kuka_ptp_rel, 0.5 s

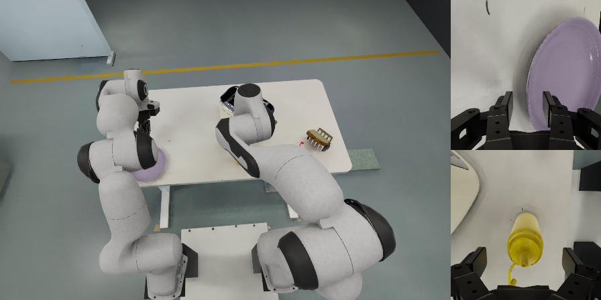R joints 4 -21 13 -139 5 120 58, 413 -116 175, 1 0 -100, -100 -1 -1, 78. L joints 4 36 4 -84 3 83 53, 536 345 50, -60 0 -80, -80 0 60, 32. Camera -82 -31 1036, 48 -1 -88, -5 -100 -2

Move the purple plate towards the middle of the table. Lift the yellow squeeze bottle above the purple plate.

R: PTP_REL {A1 0.25, A2 2.00, A3 0.20, A4 -2.44, A5 -0.25, A6 4.29, A7 0.42}
R: GRIP(74.1)
L: PTP_REL {A1 0.00, A2 -0.40, A3 0.02, A4 -1.91, A5 0.07, A6 1.47, A7 -0.06}
L: GRIP(29.2)
